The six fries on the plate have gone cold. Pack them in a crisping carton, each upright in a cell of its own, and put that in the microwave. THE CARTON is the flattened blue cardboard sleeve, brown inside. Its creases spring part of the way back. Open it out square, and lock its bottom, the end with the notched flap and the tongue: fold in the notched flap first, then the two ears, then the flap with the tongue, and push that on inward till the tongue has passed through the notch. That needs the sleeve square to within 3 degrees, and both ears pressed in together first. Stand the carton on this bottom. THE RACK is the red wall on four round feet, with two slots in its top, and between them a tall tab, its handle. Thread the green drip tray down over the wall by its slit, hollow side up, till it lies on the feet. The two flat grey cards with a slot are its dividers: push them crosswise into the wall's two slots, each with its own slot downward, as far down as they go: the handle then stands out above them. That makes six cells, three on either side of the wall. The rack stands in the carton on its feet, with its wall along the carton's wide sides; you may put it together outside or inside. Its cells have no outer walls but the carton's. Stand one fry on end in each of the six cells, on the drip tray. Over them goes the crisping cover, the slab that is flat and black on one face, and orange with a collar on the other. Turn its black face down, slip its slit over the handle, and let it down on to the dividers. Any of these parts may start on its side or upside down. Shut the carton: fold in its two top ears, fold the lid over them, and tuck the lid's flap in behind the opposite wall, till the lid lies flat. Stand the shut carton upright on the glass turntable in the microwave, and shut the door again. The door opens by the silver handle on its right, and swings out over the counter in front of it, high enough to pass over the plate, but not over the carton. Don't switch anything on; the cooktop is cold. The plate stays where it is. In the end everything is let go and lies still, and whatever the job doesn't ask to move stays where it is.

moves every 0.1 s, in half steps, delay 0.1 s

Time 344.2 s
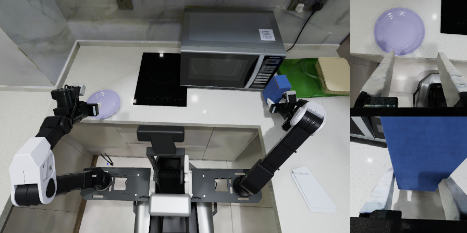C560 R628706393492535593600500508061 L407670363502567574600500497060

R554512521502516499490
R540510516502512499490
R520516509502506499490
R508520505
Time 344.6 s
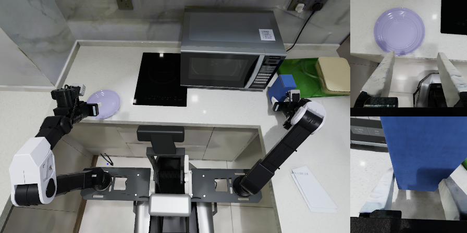C560 R635708396500535594600500500061 L407670363502567574600500497060

R505522501
R503522501
R504518500
R503512501
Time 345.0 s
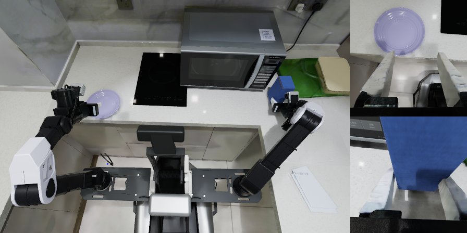C560 R636712397501534594600499499061 L407670363502567574600500497060

R503512501
R503512501
R502514499
R502508499
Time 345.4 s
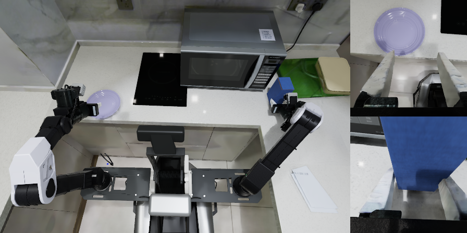C560 R636715397501534594600499499061 L407670363502567574600500497060

hold
R503496501
R503496501
R503496501
hold
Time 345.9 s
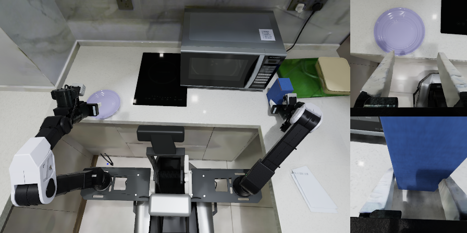C560 R636715397501534594600499499061 L407670363502567574600500497060

hold
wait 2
R500500500500500500529
R500500500500500500529
R499502498498500501520
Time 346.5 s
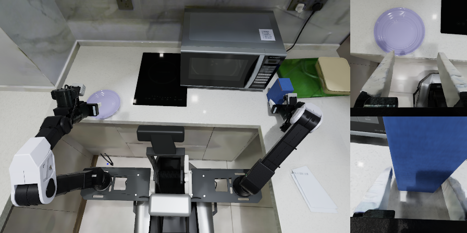C560 R637715397501534594600499499069 L407670363502567574600500497060

hold
hold
hold
hold
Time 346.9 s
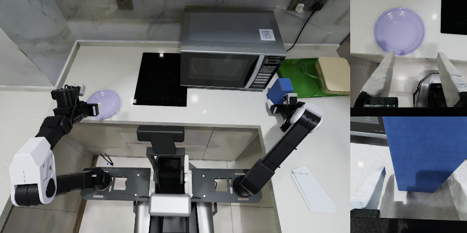C560 R637715397501534594600499499089 L407670363502567574600500497060

R501498483
R501492467
R501478451
R500466446
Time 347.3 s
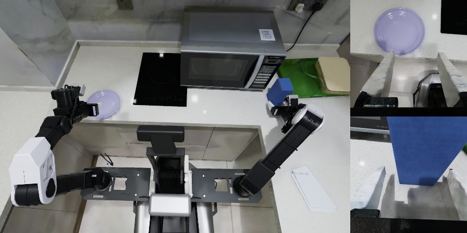C560 R637715394501535594600500499089 L407670363502567574600500497060

R502442445
R501428443
R503444466
R504468488504502495500
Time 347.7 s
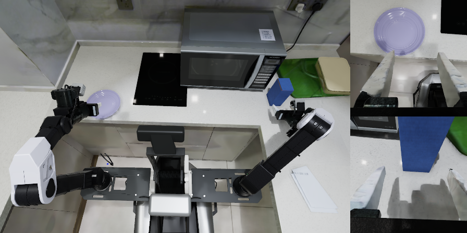C560 R637706383501535594600501499089 L407670363502567574600500497060

R499492498
R496502500
R496502500
hold
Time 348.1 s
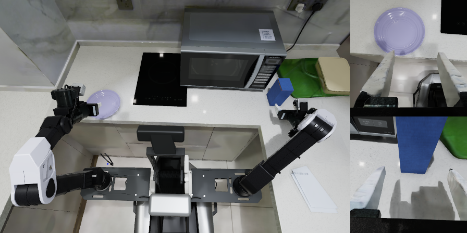C560 R637704382502534594600500498089 L407670363502567574600500497060

R470492497498500501485
R443480494497502499485
R431470497497502499492
R429464505499500498482
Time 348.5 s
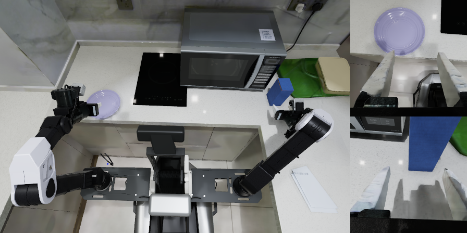C560 R631703380503536593600500496075 L407670363502567574600500497060

R428462513499500498483
R430462516499500498491
R432462522499500498490
R430462528499500498491
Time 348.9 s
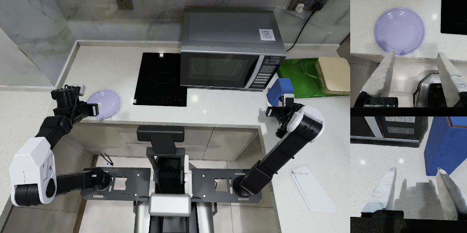C560 R619698383506538592600500494056 L407670363502567574600500497060

R431464529
R433464536499498498500
R440466540
R444462543502498499500
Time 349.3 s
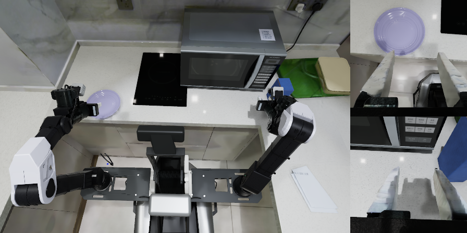C560 R607693388507541591600500492049 L407670363502567574600500497060

R464472529
R472478528
R480484528500502500500
R478484529
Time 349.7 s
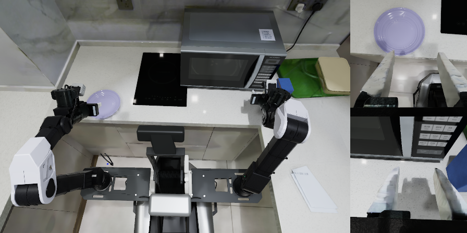C560 R601689394508541591600500492049 L407670363502567574600500497060

R479486524
R486490520
R489492516
R490494515498500501500
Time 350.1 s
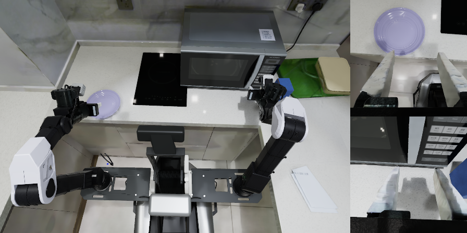C560 R597687397508541591600499492049 L407670363502567574600500497060

R490494515
R490494515
R492496514
R493498509
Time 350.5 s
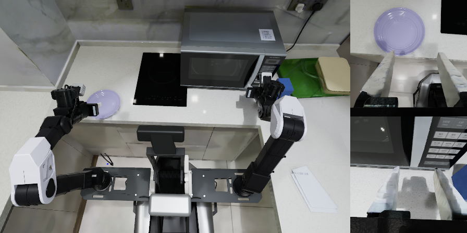C560 R596686400508542591600500492049 L407670363502567574600500497060

R498500504
hold
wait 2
R505500527
R507500547
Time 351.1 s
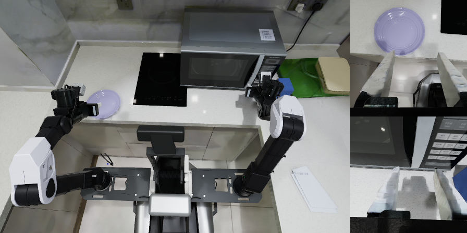C560 R595685401508542591600500492049 L407670363502567574600500497060

R506504545
R504510537
R503508533
R502504531
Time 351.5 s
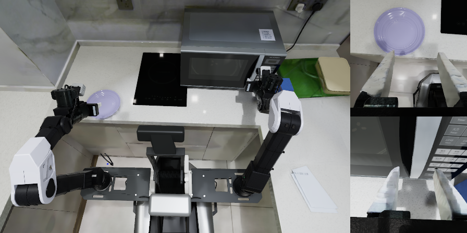C560 R597685409508541591600500492049 L407670363502567574600500497060

R501504525
R502504515
R501504513
R501502513
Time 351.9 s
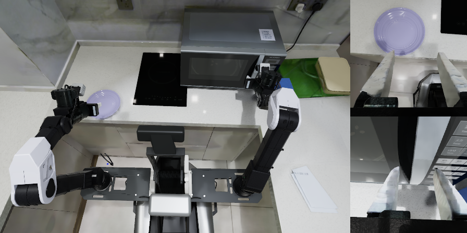C560 R597685413508542591600500492049 L407670363502567574600500497060

R500502516
R500502516
R502502515
R501502509498500501461
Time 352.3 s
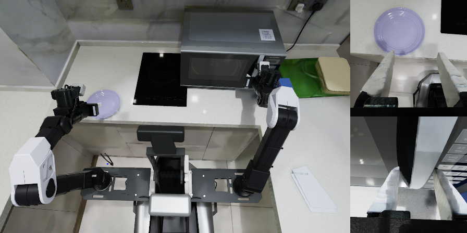C560 R597685415508542591600500492049 L407670363502567574600500497060

R500502504500500500461
R499500503500500500476
R498500501500500500490
R498500501500500500490
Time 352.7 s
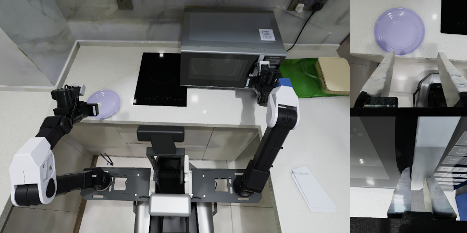C560 R598686416508542590600500492021 L407670363502567574600500497060

R498500501500500500490
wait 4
R497500488500504500490
R495500473500510500490
R489500446500518500490
R484498430500522500490
R484498442499516498490
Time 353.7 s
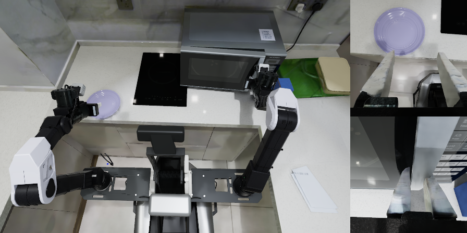C560 R596686410516542590599500483021 L407670363502567574600500497060

R481496441499516498490
R478496432500518500490
R480498442500514500490
R477498442500514500490
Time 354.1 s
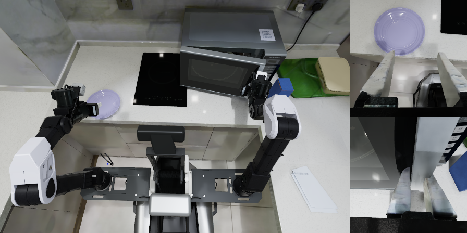C560 R594686400526542587596500471021 L407670363502567574600500497060

R472498433499518498490
R475498443499514498490
R473498446500514500490
R468498438500518500490
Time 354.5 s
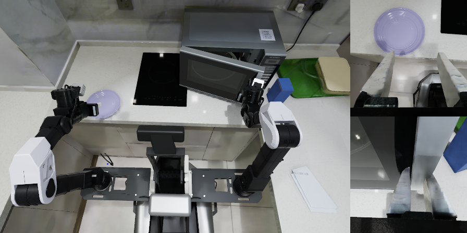C560 R589686389536542583592500460021 L407670363502567574600500497060

R471498447500516500490
R469498451500514500490
R466498451500514500490
R467498452500514500490
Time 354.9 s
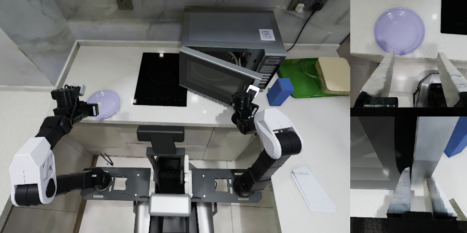C560 R584686380547542578586500449021 L407670363502567574600500497060

R481498472500506500490
R482498478498504501490
R484500477498506501490
R484500477497506499490
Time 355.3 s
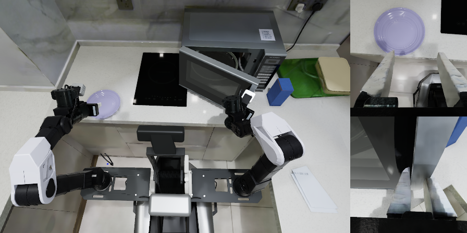C560 R579686372553542574581500441021 L407670363502567574600500497060

R486500480499506498490
R490502483
R492502486499504498490
R492500486498504501490
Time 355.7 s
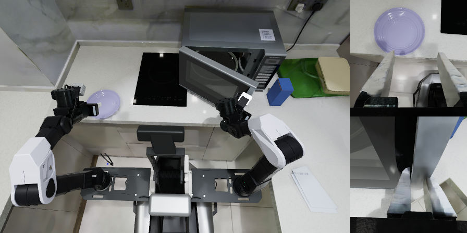C560 R576685369556542572579500438021 L407670363502567574600500497060

R494502485498504501490
R493502488497504499490
R498500492
hold
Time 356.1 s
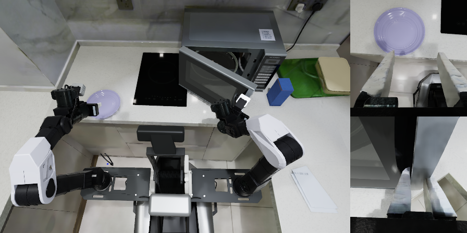C560 R574685367558542570577500436021 L407670363502567574600500497060

R504502500
R504502500
R503502498
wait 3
R502500499500500500529
R503500501500500500529
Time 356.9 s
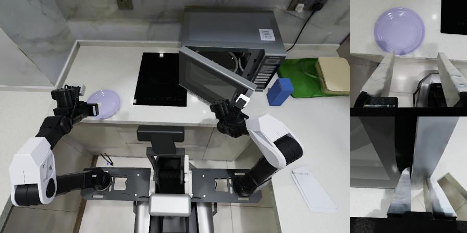C560 R574685367558542570577500436025 L407670363502567574600500497060

R502500499501500502519
hold
hold
hold
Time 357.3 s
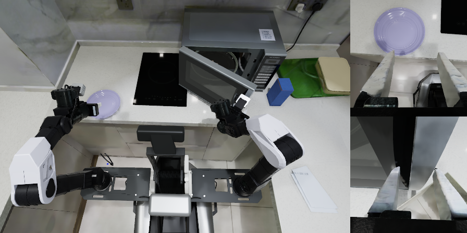C560 R574686366558542569577499436048 L407670363502567574600500497060

hold
R484498481
R469498463
R472486461496480498506
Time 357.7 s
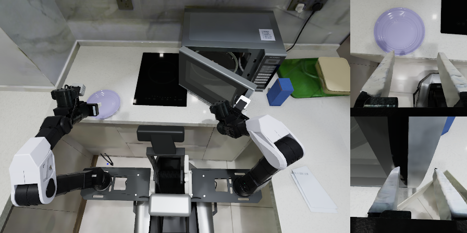C560 R573686364559543568576500435048 L407670363502567574600500497060

R485472467496464498506
R506462471499462503509
R514458477500464504506
R521454485503466505509
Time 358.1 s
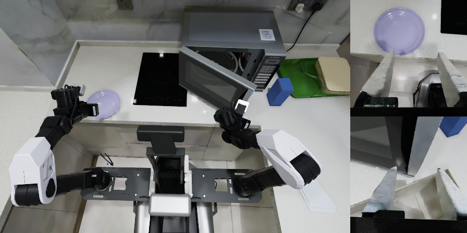C560 R570683358541547578590494457058 L407670363502567574600500497060

R522456487503466505506
R528456488502470503509
R529456490501470502506
R529458494501470502509
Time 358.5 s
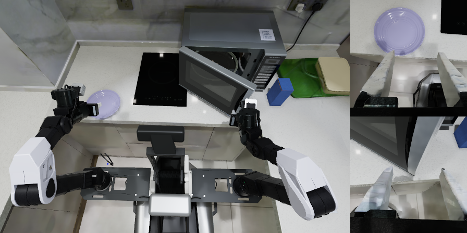C560 R571678356519550584598494481068 L407670363502567574600500497060

R530454499501472502506
R532458502498472501506
R533460504497470499500
R535466507496472500500
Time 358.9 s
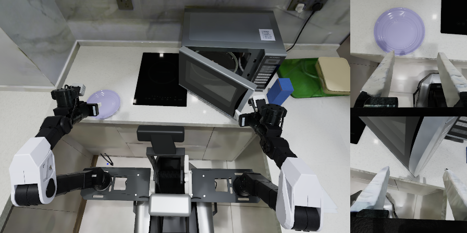C560 R573671355491553585599495514078 L407670363502567574600500497060

R533470513494472501500
R531474517493470500500
R530476519491468501500
R529478522489468502500
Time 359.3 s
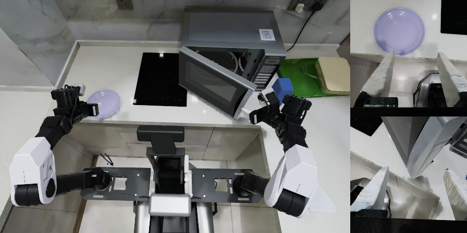C560 R576664356469555578591494540079 L407670363502567574600500497060

R530478524488468503500
R528480528488466503500
R528482532488466503500
R524488539488466503500
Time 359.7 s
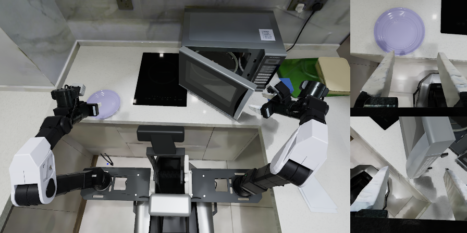C560 R580657359451559565577494564079 L407670363502567574600500497060

R520492549486466504500
R501516548489480504500
R485540546491494505500
R467544531495496503500
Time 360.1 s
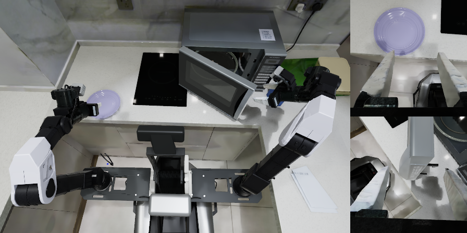C560 R582655366441561553565497576079 L407670363502567574600500497060

R466536525
R454522493499508498500
R445510463499518498500
R454492458505510497500
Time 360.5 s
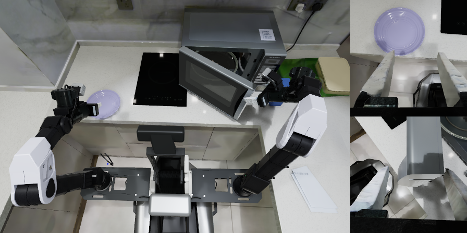C560 R575664370442562553569503572079 L407670363502567574600500497060

R454484455509510495500
R448490452503518498500
R452492454503512498500
R446488453506510499500
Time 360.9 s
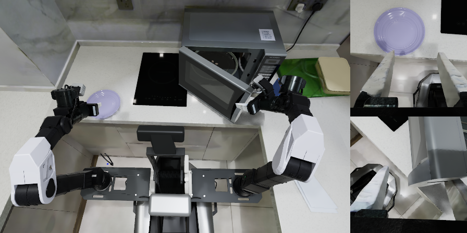C560 R567664362449562560577502564079 L407670363502567574600500497060

R443490455505518497500
R447490457505510497500
R439486457506508499500
R438492458504518500500
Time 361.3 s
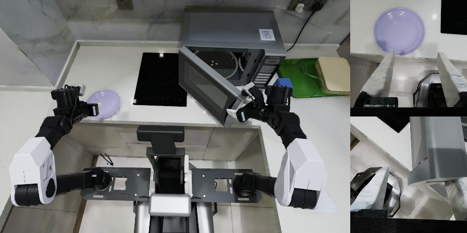C560 R558663355458563566585501553079 L407670363502567574600500497060

R440492461506508499500
R434490460506504499500
R432492464504514500500
R434496467503504501500
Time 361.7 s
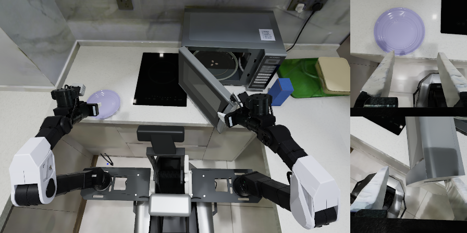C560 R550663350468562572591500541079 L407670363502567574600500497060

R427498467501502502500
R427498471500514500500
R431502474499504498500
R426504477498502497500
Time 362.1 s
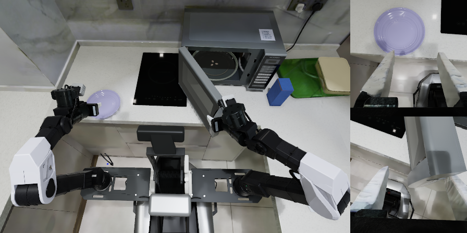C560 R540662345478560577596501527079 L407670363502567574600500497060

R431502483499510498500
R431504483498508497500
R453506488
R461506493499502494500
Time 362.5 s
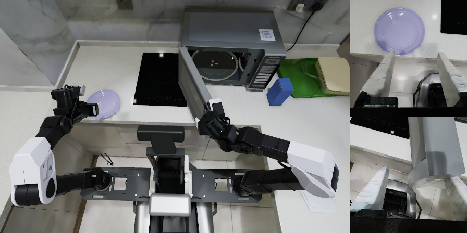C560 R529661341484560578598502519079 L407670363502567574600500497060

R466504494498506497500
R465504495499504498500
R467504496501504497500
R475502497501504497500
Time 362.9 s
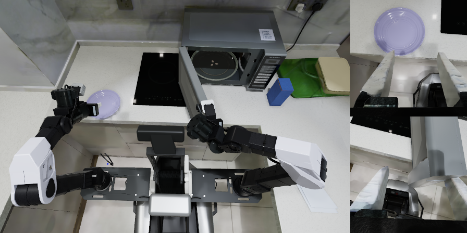C560 R523662340488561578599501515079 L407670363502567574600500497060

R477502497499504498500
R480502498
R479502496499502498500
R480500498499504498500
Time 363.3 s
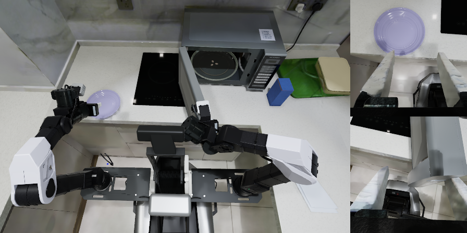C560 R519662339490561578599500512079 L407670363502567574600500497060

R486500499
R491502501
R496500500
hold
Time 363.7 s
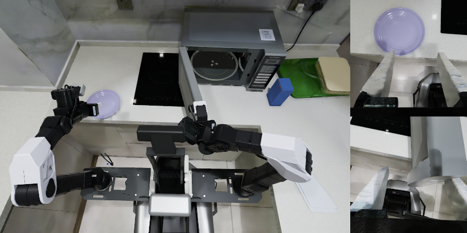C560 R518662339492562578599500511079 L407670363502567574600500497060

hold
hold
hold
R512494500502496499500
R524490502502492499500
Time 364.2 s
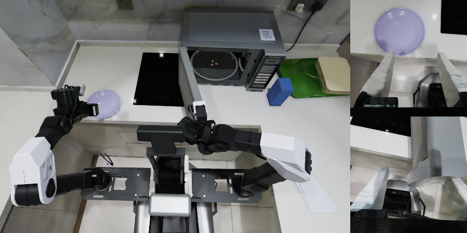C560 R517662339492562578599499511079 L407670363502567574600500497060

R523462503
R514438501
R503424501
R501428502
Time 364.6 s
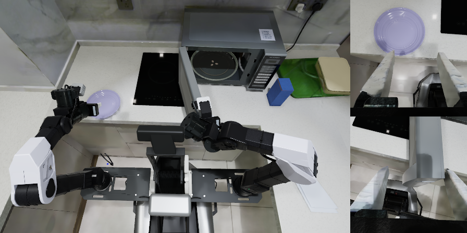C560 R520654339490561578599499514079 L407670363502567574600500497060

R498458504
R497488502
R500504500
R500504500
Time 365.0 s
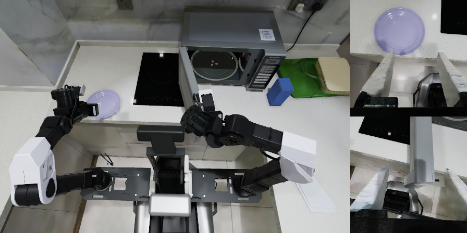C560 R520647339489561579599500514079 L407670363502567574600500497060

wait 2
R529496510501500502500
R557488522503502501500
R577480528507506503500
R579484527509506507506
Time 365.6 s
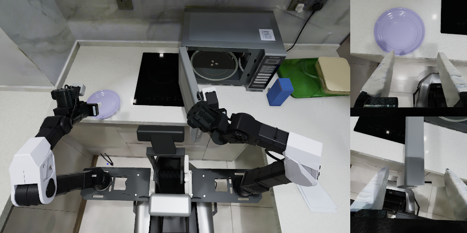C560 R525647342489561579599498515079 L407670363502567574600500497060

R583496525509506507506
R585500526509508504500
R560496515507508503500
R558500515507508503500
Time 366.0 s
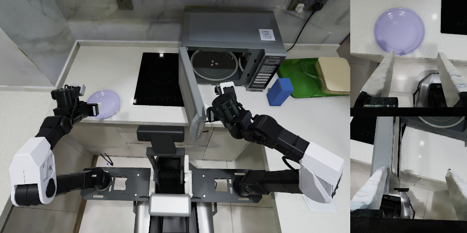C560 R539646347490557581599498513085 L407670363502567574600500497060

R562508521507504503500
R580514525507508503500
R558506515507508503500
R558508515505510501507
